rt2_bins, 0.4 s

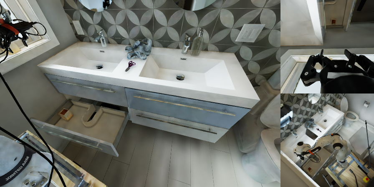R 395 518 177, -1 33 -94, -99 -12 -3, 88. Camera 122 -491 451, 61 35 -71, 45 -89 -5

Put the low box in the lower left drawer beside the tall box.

0 138 175 158 143 131 134 4
